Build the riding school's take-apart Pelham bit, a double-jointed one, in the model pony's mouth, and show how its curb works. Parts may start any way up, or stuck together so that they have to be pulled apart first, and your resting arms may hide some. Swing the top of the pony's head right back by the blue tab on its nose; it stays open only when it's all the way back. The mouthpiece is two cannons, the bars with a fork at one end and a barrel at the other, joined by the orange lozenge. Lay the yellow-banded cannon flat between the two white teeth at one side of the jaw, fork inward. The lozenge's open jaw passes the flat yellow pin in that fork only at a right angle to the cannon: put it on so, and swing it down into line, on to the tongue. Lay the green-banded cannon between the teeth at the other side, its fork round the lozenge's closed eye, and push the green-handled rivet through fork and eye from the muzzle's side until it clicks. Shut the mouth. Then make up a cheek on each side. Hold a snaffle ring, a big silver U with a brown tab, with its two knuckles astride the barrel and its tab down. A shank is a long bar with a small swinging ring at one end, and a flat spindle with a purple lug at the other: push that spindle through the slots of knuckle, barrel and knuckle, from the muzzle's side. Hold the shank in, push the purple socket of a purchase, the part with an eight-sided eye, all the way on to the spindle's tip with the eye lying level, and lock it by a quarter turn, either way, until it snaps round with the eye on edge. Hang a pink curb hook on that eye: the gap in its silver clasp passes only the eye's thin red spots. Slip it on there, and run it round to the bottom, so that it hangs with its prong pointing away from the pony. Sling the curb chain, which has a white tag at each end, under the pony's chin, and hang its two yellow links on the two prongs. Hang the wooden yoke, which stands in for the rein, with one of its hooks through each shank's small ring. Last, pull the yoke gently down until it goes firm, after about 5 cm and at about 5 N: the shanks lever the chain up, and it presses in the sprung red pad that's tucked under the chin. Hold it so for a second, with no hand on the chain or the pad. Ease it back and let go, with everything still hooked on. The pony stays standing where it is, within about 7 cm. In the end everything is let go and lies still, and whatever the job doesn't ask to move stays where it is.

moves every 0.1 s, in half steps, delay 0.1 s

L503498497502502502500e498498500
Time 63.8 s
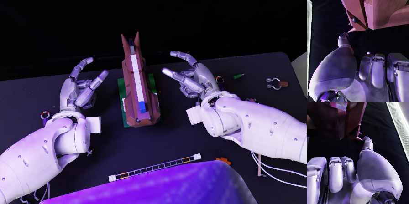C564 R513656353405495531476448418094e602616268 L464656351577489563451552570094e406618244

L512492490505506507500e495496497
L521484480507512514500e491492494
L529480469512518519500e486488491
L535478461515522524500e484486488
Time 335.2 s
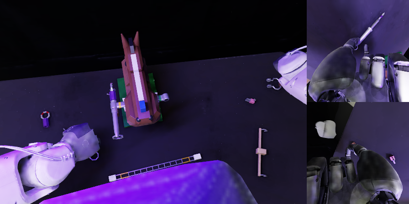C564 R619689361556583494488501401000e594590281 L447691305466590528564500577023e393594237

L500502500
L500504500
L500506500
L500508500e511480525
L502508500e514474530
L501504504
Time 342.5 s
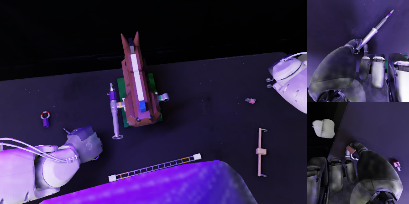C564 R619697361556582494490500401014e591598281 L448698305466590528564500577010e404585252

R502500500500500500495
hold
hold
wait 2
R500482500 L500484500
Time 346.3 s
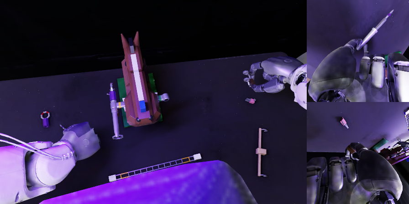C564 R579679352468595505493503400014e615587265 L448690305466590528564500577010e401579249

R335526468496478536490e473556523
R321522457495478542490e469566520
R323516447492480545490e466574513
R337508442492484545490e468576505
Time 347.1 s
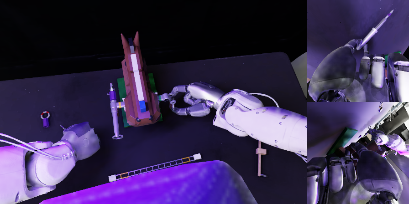C564 R515682334421560487515500401014e603613269 L448690305466590528564500577010e401579249

R483498492e497510497
R497500497
hold
hold
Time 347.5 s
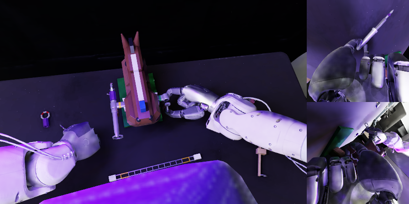C564 R512682332418556486516499401014e602617268 L448690305466590528564500577010e401578249

hold
L510476521505500497500e498492498
L533410573514504491500e494474489
L559322623528510484500e491452477
L574242641540516478500e487438464
L578186619546522477500e485436454
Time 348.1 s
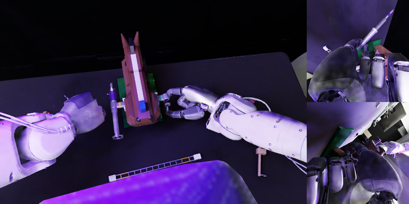C564 R512682332418556486516499401014e602617268 L457661324476587543567483572010e400572246

L541312558529514490500e492464472
L537310528528516492500e492468470
L552226515539524490500e489456455
L543240491541522492500e491462455
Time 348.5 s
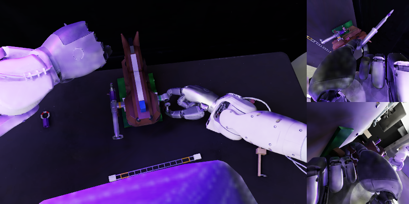C564 R512682332418556486516499401014e602617268 L469608337493574567574459553010e398563238

L523348480525514497500e494480472
L508446492508504500500e498492489
L502492498
hold
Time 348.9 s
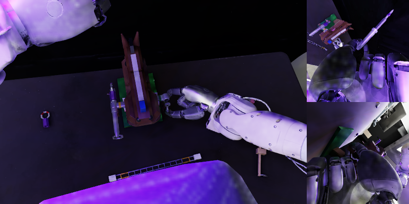C564 R512682332418556486516499401014e602617268 L474580335500563578577450540010e396558232

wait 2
L513516499498502502500e504498509
L549566492488508510500e521494533
L589626476475514519500e542492562
L615672451468520526500e562498583
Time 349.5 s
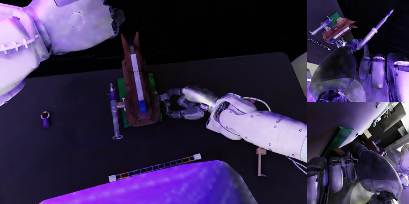C564 R512682332418556486516499401014e602617268 L481591333500568573581457540010e400557238

L625700423465526529500e578506593
L621704395463528529500e588518593
L605690375465528527500e592528585
L583660373472528525500e588532568
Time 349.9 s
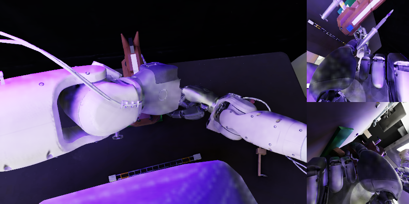C564 R512682332418556486516499401014e602617268 L504628318496583555593482533010e414559255

L559618390479524520500e571530550
L533568432487514512500e543522528
L511524476497504503500e516508510
L501504496
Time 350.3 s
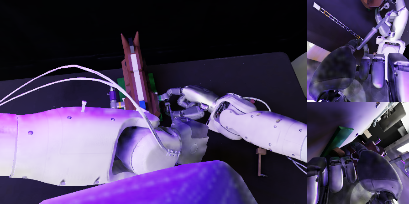C564 R512682332418556486516499401014e602617268 L517654296491590542598501519010e429565266

L500500500
hold
hold
L499506504
L499512506
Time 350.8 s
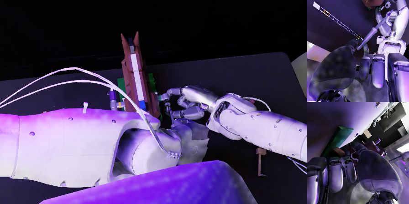C564 R512682332418556486516499401014e602617268 L517655295491590543598501519010e429565266

L501512506
L501510506
L499510504
L500510502
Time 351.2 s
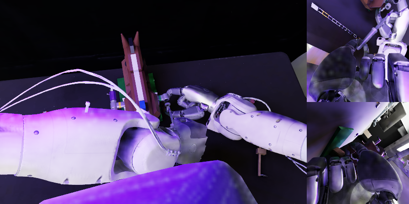C564 R512682332418556486516499401014e602617268 L517657297491590543598501519010e430566267

L500508502
L500508502
L501508504
L502506502
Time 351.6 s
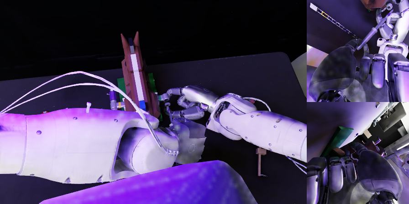C564 R512682332418556486516499401014e602617268 L517659297491590543598501519010e430567267

L500506502
L500506502
L500506502
L500506502
